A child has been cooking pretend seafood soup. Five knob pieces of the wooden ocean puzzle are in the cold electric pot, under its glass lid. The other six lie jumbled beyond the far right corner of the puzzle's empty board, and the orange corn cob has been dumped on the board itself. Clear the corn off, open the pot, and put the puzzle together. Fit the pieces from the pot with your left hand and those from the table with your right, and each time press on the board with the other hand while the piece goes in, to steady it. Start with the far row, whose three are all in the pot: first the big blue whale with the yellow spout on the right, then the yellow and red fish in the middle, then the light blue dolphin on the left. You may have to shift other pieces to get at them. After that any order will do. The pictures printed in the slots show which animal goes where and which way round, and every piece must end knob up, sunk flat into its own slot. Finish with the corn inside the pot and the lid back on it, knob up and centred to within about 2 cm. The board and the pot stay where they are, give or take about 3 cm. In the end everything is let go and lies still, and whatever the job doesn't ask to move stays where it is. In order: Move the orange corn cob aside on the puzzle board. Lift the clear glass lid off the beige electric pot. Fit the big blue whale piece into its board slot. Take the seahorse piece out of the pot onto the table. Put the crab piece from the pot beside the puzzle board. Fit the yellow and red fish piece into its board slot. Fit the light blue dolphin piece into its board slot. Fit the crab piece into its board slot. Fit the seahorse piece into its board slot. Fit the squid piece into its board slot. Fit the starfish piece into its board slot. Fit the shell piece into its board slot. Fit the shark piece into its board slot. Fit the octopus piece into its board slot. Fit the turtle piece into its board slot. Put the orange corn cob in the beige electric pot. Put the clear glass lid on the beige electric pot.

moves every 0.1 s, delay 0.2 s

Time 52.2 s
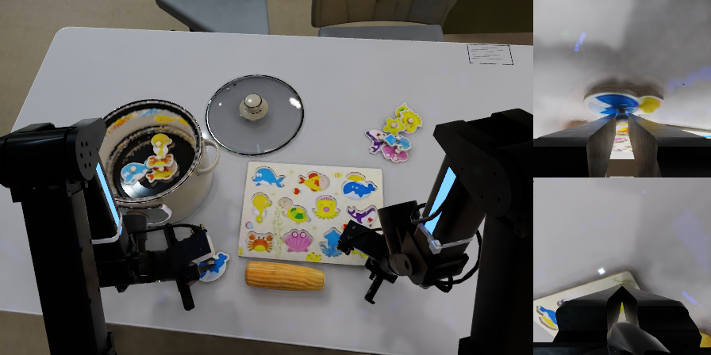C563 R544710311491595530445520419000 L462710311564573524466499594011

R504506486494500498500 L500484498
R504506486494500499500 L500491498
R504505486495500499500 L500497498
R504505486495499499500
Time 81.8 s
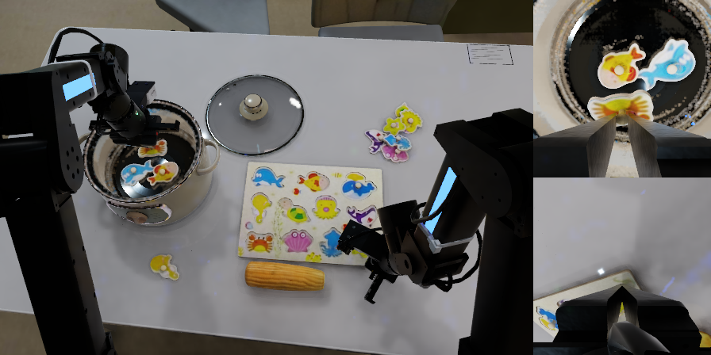C563 R544710311491595529445520419000 L434680362508599512401507512011

R504505487495500499500 L524489442501483499490
R504505486494500498500 L521498442504482500490
R504505486494500498500 L520510446506483501490
R504506486494499498500 L520517452508485502490
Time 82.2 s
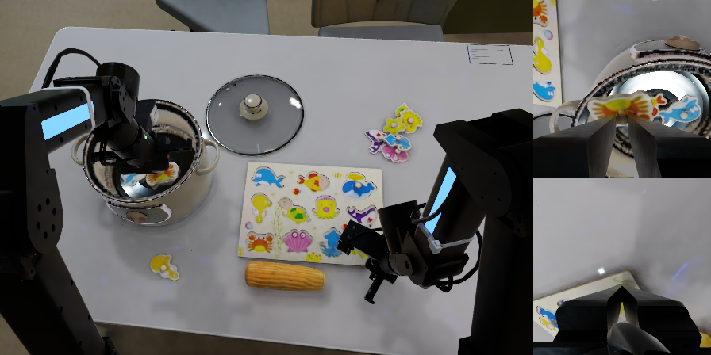C563 R544710311490595530445520419000 L443672340508599512401509494011

R504506486495500499500 L519532463510489504490
R504505486495500499500 L518544472512492505490
R504505487495499498500 L518551478514494505490
R504506486494499498500 L519552481516494505490
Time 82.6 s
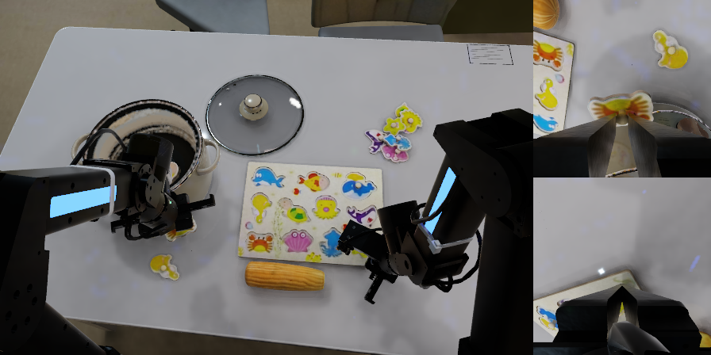C563 R544710311491595530445520419000 L452683318503598518402507481011

R504505486494500498500 L516546489515495504490
R504505486494500498500 L513540496514495503490
R504506486494499498500 L507525504511495501490
R504506486494499499500 L503513508508496500490
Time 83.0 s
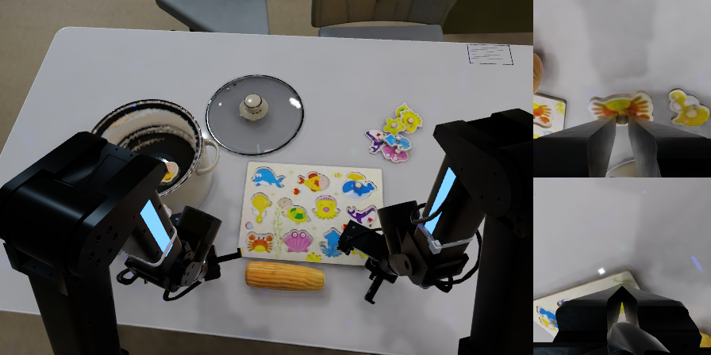C563 R544710311491595530445520419000 L459706307496595530402502479011

R504505486494500499500 L499506508505497500490
R504505486494500499500 L498505504503499501490
R504506486494500498500 L498503503
R504506486494499498500 L498502503
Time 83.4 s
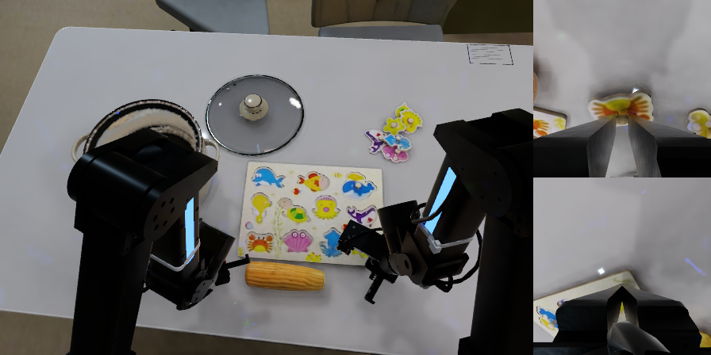C563 R544710311491595530445520419000 L460711308496594535403504477011

R504505486495499498500 L498501502
R504505486495500498500 L497499502
R504505486494500498500 L497498502
R504505486494499498500 L497498502
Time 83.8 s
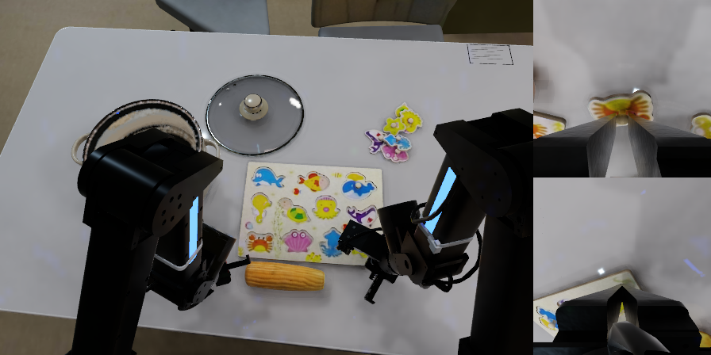C563 R544710311491595530445520419000 L461712308496594535403505477011

R504506486494499499500 L497498502
R504505486495500499500 L498499501
R504505486495500499500 L499499501
R504505486494500498500
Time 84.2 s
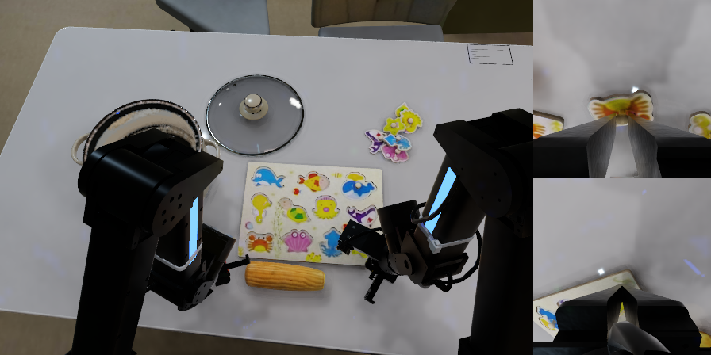C563 R544710311491595530445520419000 L460712308495593536403504476011

R504506486494499498500
R504506486494499498500
R504505486495500498500
R504505486495500499500
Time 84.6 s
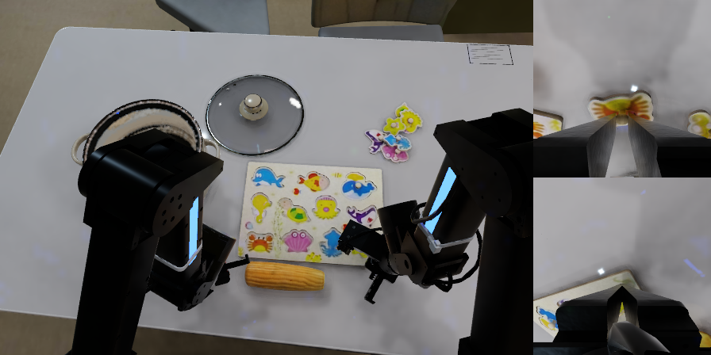C563 R544710311491595529445520419000 L460711309495593536403504476011

R504505486495500498500 L500500500500500500514
R504505486494499499500 L501500500500500500507
R504506486494500498500 L501499500500500500510
R504506486494500498500 L501498500
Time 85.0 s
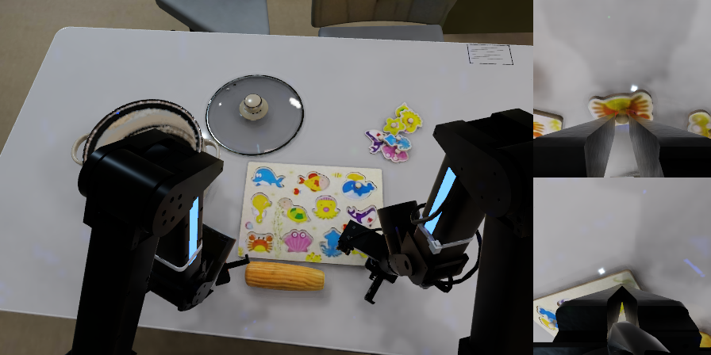C563 R544710311491595530445520419000 L460711308495593536403504476019

R504505486494499498500 L500493499499500500507
R504505486494499499500 L499489499499500500505
R504506486494499499500 L499489498499500500505
R504506486494500499500 L499492497
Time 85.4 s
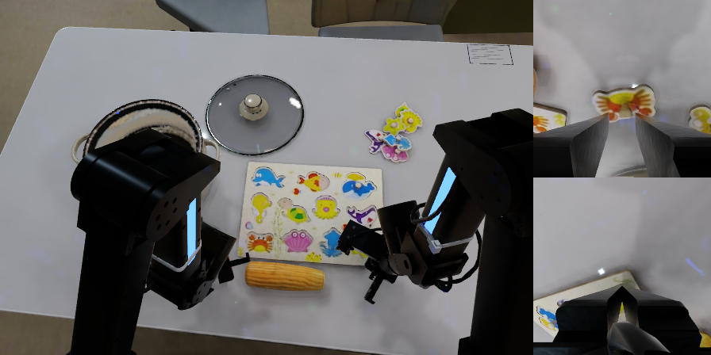C563 R544710311491595529445520419000 L460709309495593537403504476026

R504505486495500498500 L497489499
R504505486495500498500 L495485502
R504505486495499498500 L484474514
R504505486494500498500 L474465523
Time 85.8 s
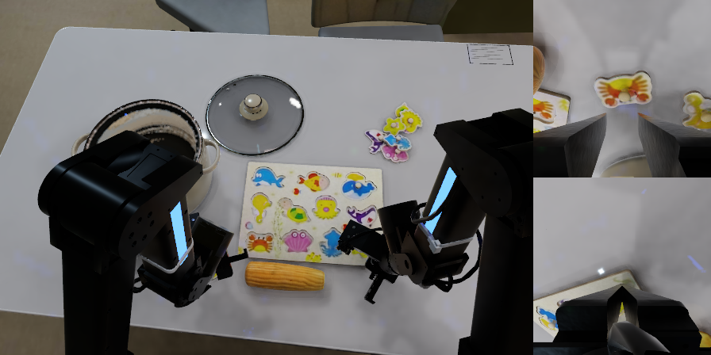C563 R544710311491595530445520419000 L460704310495593537403505475028

R504505486494500499500 L471458529497501500500
R504506486494500499500 L474457528495501500500
R504505486494499499500 L480456531493498498500
R504505486495499498500 L484456532492496497500
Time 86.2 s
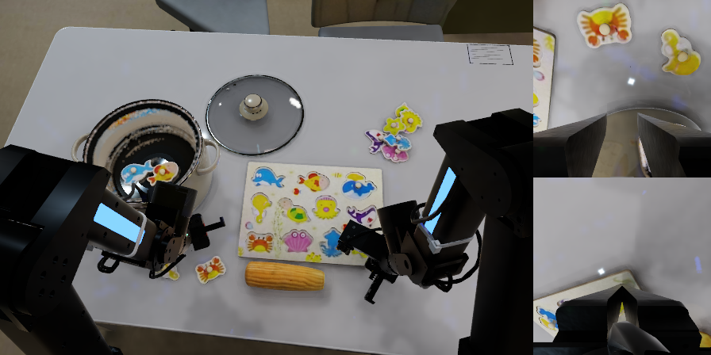C563 R544710311491595530445520419000 L450689321494592538404505472028

R504506486495500498500 L486467539490491494500
R504505486495500498500 L485479545488487493500
R504505486494499498500 L485500545487483492500
R504506486494500498500 L485515541487481491500
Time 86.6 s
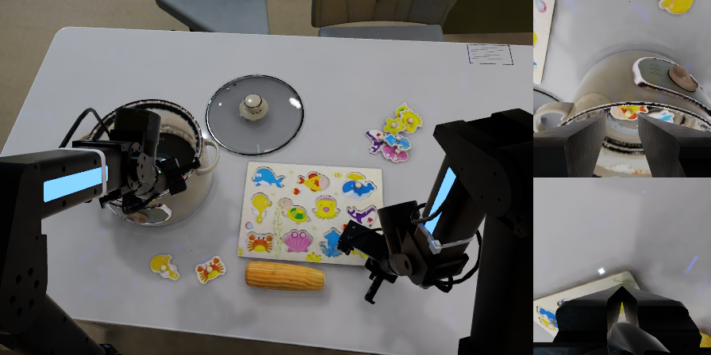C563 R544710311491595530445520419000 L443674338494595531407507463028

R504506486494500499500 L487536530487481492500
R504505486494500499500 L489548524489482493500
R504505487494499499500 L494547513492488495500
R504506486494499498500 L497539507495492496500
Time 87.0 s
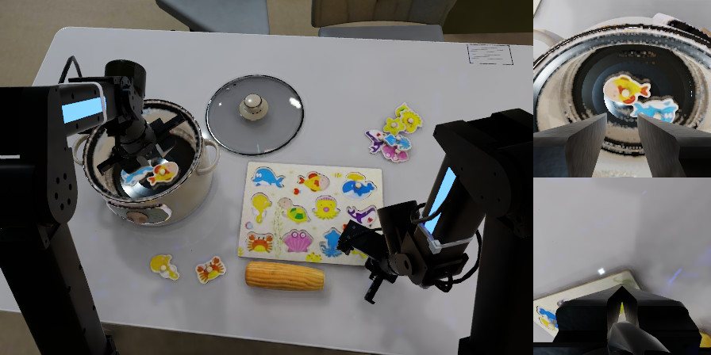C563 R544710311491595530445520419000 L436684355497599514421506440028

R504505486495500498500 L500525506498496498500
R504505486495500498500 L501517504
R504505486495499498500 L501508502
R504505486494500498500 L502504502
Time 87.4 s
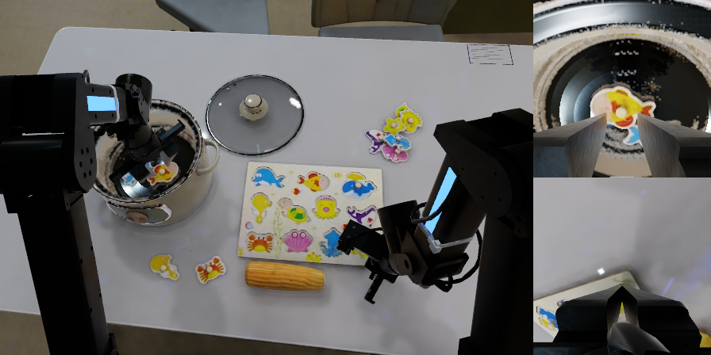C563 R544710311491595530445520419000 L435695357499600509425505434028

R504505486494500498500 L502502501
R504506486494499498500 L502502501
R504506486495499499500 L502502500
R504505486495500499500 L502502500
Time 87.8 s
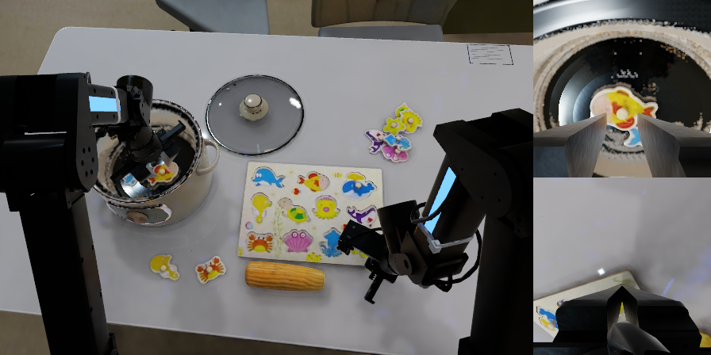C563 R544710311491595529445520419000 L435695357499600510425505434028

R504505487495500499500 L502502500
R504505486494500498500
R504505486494499498500
R504506486494499498500
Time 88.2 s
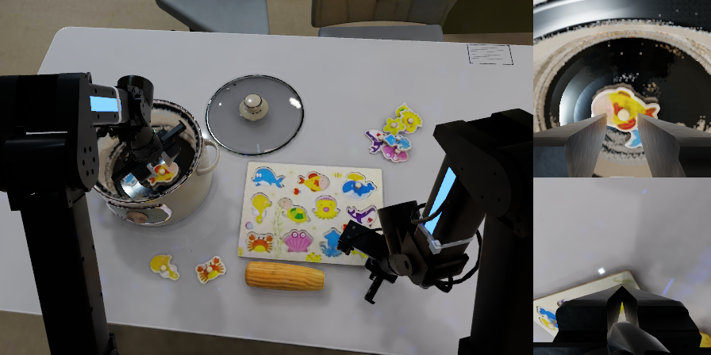C563 R544710311491595530445520419000 L435696358499600510425506434028

R504506486494500498500
R504505486494500499500
R504505486495500499500 L500503500
R504506486495499499500 L499506500500501500500
R504505486494499498500 L499506500
